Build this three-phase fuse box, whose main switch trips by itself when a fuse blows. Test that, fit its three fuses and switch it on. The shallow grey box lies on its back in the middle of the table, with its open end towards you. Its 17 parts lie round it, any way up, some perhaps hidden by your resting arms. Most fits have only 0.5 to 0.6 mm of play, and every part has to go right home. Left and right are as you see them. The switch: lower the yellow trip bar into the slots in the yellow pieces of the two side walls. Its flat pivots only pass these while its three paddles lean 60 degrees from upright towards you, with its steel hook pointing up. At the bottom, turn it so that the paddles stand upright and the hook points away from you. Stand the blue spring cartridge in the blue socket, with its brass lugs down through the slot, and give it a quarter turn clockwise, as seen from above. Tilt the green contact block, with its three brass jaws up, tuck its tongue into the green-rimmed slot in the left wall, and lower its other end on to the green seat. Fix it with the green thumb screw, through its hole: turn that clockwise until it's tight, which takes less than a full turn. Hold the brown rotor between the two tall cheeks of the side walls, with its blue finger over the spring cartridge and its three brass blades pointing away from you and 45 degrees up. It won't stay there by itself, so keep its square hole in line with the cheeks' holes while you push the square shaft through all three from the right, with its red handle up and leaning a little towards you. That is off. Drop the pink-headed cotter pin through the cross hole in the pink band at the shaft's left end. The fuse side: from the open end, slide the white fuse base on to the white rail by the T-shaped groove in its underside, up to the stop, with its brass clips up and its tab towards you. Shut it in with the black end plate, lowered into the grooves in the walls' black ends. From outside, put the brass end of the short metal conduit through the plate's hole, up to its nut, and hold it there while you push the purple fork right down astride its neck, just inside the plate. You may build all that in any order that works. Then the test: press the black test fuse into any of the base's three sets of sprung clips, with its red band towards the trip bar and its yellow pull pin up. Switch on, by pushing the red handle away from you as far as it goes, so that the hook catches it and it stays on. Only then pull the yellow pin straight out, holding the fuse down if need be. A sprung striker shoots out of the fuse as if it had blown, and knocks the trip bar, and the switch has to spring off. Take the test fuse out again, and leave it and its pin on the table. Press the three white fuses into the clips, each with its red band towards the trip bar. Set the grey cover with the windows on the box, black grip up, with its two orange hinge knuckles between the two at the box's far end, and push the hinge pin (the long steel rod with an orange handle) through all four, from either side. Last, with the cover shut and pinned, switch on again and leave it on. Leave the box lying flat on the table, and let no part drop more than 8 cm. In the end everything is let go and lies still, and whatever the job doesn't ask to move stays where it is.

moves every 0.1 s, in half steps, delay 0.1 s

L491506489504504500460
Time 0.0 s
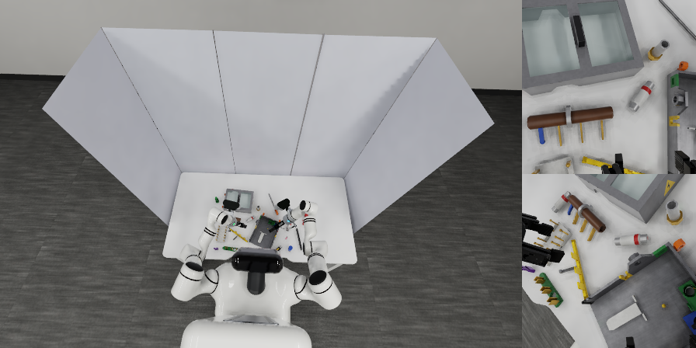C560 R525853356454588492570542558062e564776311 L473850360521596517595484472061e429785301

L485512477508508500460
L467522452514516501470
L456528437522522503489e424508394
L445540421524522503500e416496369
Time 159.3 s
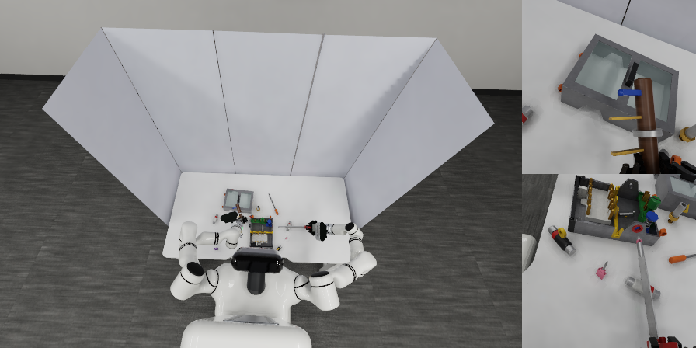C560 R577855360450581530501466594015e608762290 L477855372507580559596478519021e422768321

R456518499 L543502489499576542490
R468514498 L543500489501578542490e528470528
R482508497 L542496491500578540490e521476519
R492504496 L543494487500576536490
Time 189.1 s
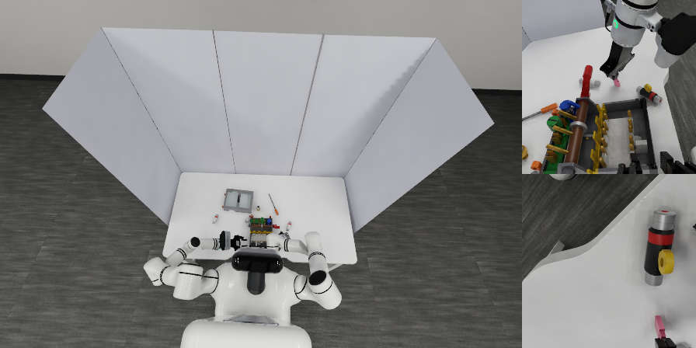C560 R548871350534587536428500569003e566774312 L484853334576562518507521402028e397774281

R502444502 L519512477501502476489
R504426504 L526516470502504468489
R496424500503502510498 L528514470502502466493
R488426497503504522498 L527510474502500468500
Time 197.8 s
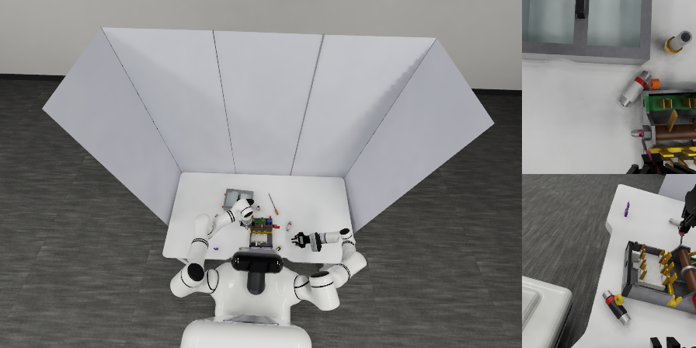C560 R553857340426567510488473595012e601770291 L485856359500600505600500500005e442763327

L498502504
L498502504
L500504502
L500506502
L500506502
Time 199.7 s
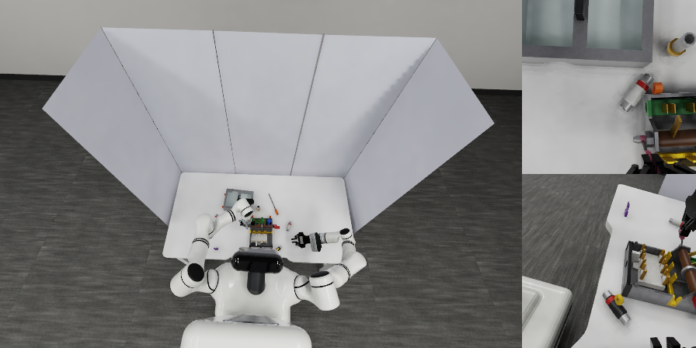C560 R553857340426567510488473595012e601770291 L485858361500600505600500499005e443763328

L500516506
L500514506
L500510504
L500508504
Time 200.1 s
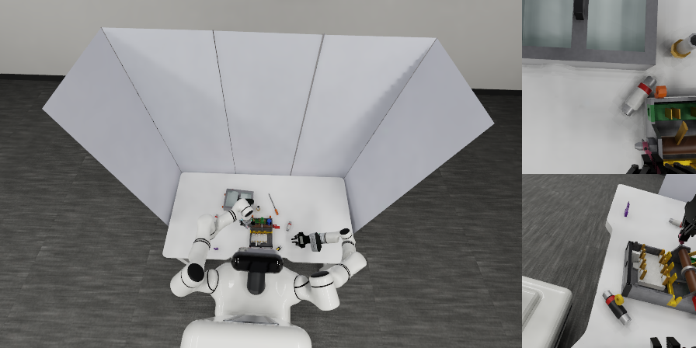C560 R553857340426567510488473595012e601770291 L485861362500600505600500500005e445763327

L500506504
L500506502
hold
hold
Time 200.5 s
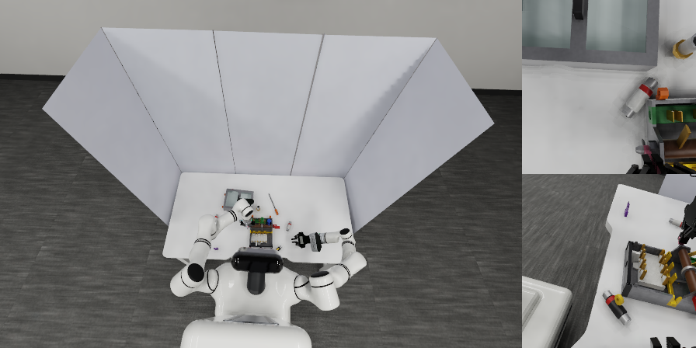C560 R553857340426567510488473595012e601770291 L485863362500600505600500500005e446764327

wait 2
L500500500500502502514
L500500500500502500507
L500500500500500500505
hold
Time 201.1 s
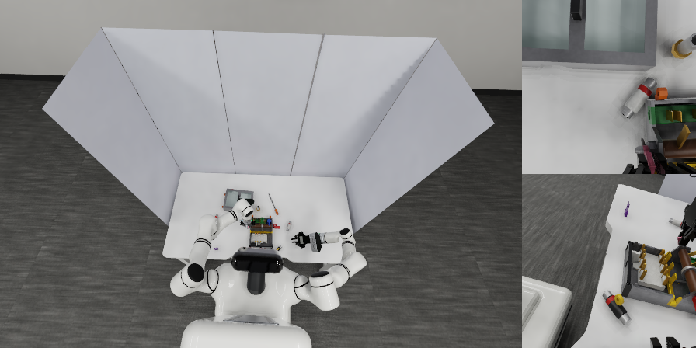C560 R553857340426567510488473595012e601770291 L485863363500600505600500499013e446763327

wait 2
L500484500
L502468498
L502444500
L502428498
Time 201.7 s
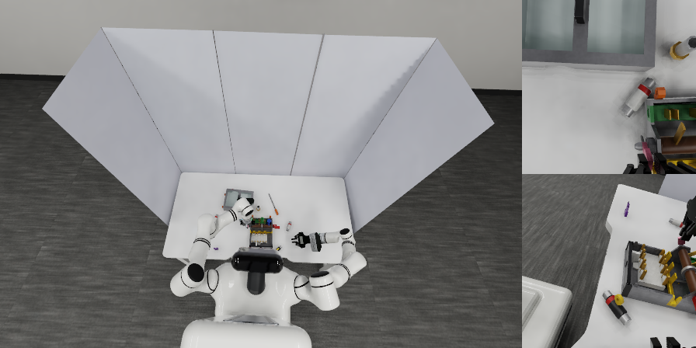C560 R553857340426567510488473595012e601770291 L485858362499600505600501499013e444762328

L494434496500506502513
L490444493500510504513
L475470483498520508508
L463492476497530510500
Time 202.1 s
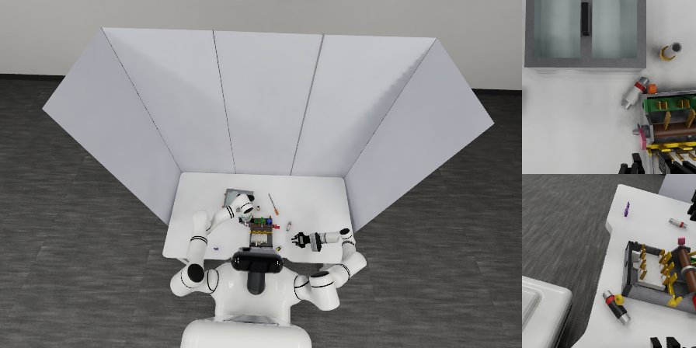C560 R553857340426567510488473595012e601770291 L483846361497600505600503493025e440757331

L442514463491540517491
L431524458489550521491
L427524452487554523494
L425520452485554523500
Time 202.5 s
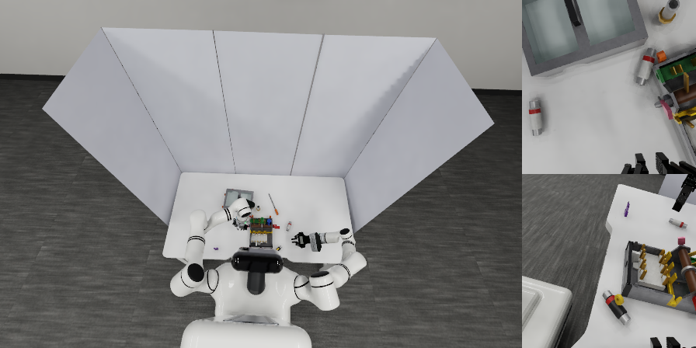C560 R553857340426567510488473595012e601770291 L472849353486599501591514460017e436757331

L423516453483554521500
L423514451481554521500
L423514449477554521500
L425512448475554520500
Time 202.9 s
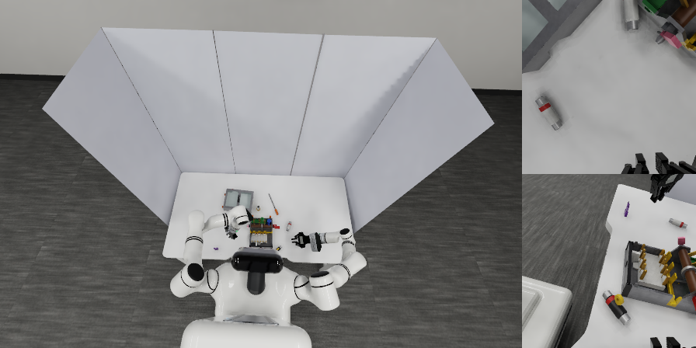C560 R553857340426567510488473595012e601770291 L456852343470595498563519425017e433758330

L427510452475550518500
L429510452473548518500
L439508460477538515500
L450506467481530511500
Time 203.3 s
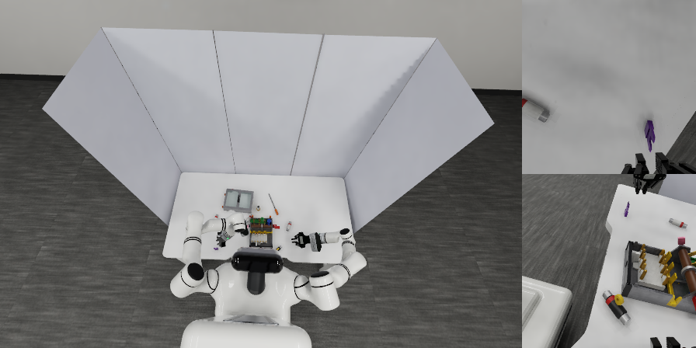C560 R553857340426567510488473595012e601770291 L441854334456590495529509405017e430759329

L467504478484522507500e489516489
L477502483490514507500e491518489
L491502490496506502500
L498500496
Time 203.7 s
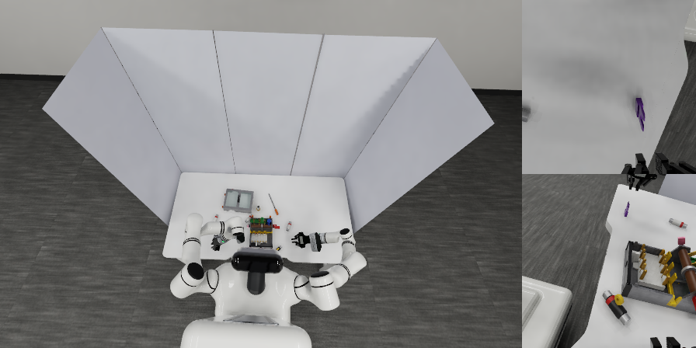C560 R553857340426567510488473595012e601770291 L434855330450587493515501401017e429761327

hold
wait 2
L506512500
L510524501
L518542501
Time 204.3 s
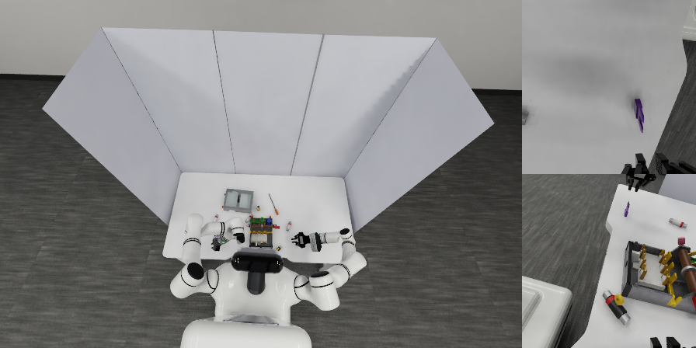C560 R553857340426567510488473595012e601770291 L435857329450587493514500401017e430762327

L520554501
L508552498
L492546496
L484534497e497530476
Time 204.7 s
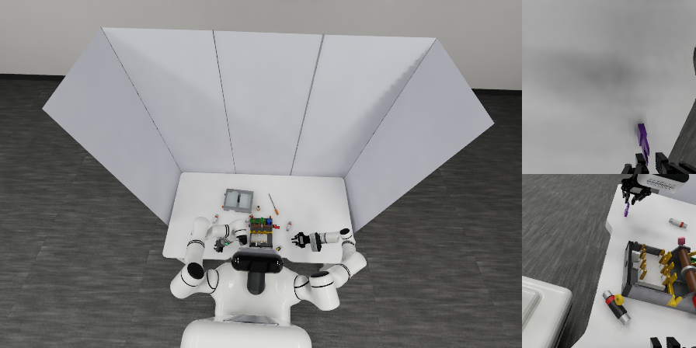C560 R553857340426567510488473595012e601770291 L437867330451587493514500401017e434767324

L488526497e493526478
L490518497
L494514498
L496508498498498500483
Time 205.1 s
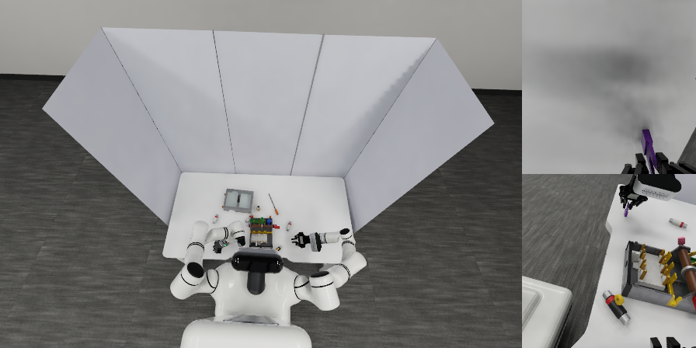C560 R553857340426567510488473595012e601770291 L434871329450587493514500401017e434771321

L498502498498498500483
L502500500500500500493
hold
hold
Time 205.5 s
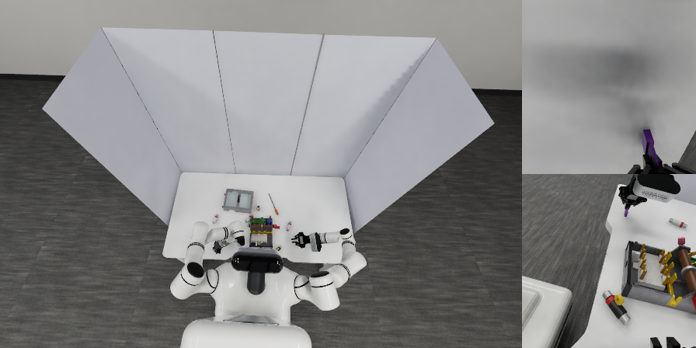C560 R553857340426567510488473595012e601770291 L434872329450586492514499401002e434771321

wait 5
R484500501498498500518 L500484500
R468500500496496500518 L500466500
R434498498496492498511 L496448506502498498498
R410498497496490498500 L497438510502496496498
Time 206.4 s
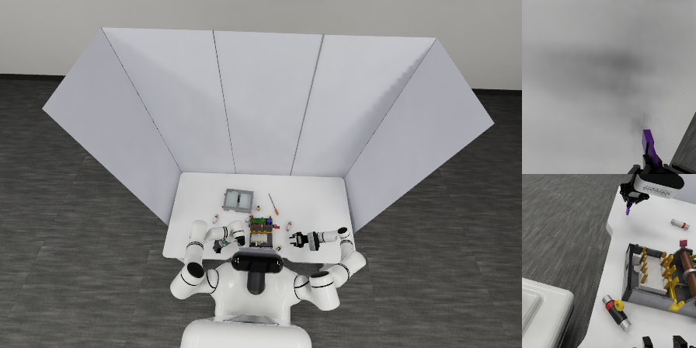C560 R549857340427567507486475596028e600771292 L434867329451587493514500401003e431769322

R390496497496488500490 L490432531509492487498
R381496495494488498490 L489430549515488479498
R374492498494486498494 L482430561518486473498
R376494497494486498500 L484432563518484467498e396446474
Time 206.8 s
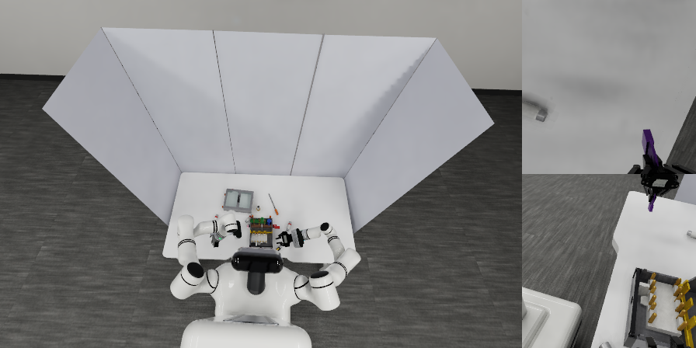C560 R527857339428569499480481596020e596772296 L434853336462592497520505402003e418759324

R376494497496486500500 L491438547518486459498e389454449
R377494495496486500500 L502446528519490453498
R395496494496488498500 L516456501521496445498
R412496495496490500500 L525462484522500439498
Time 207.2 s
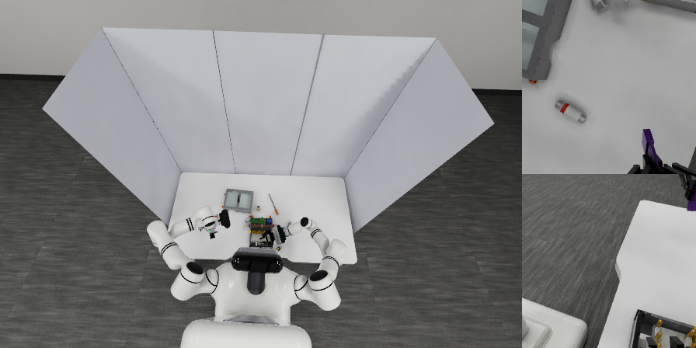C560 R504856339429570490472486595020e584774305 L435841345494599509529511405003e396749311

R442498495496494500500 L530472462520504437498
R458496495498496500500 L533478454520504439498
R480498497 L535488452519502443498
R492500496 L536494458517500447498
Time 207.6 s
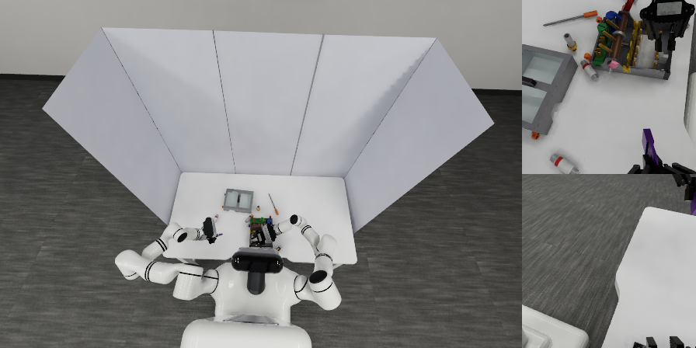C560 R493855338430570486469487594020e576774309 L444835338540589523526514404003e380745281

L540508466513498451498
L548516469511496453498
L559536478508496461498
L563554486504496468498
